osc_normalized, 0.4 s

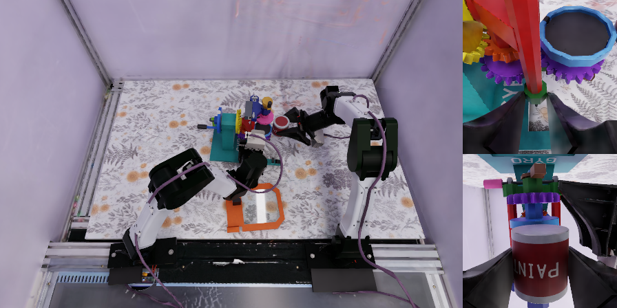R 409 -141 133, 3 80 -60, -100 4 1, 54. L 377 -37 71, 98 -8 -17, -9 -100 -5, 22. Camera -194 15 965, 51 2 -86, 1 -100 -1

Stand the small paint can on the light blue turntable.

[-0.008, 0.016, 0.002, 0.001, 0.000, 0.005, 0.69, 0.000, 0.000, 0.000, 0.000, 0.000, 0.000, 1.00]
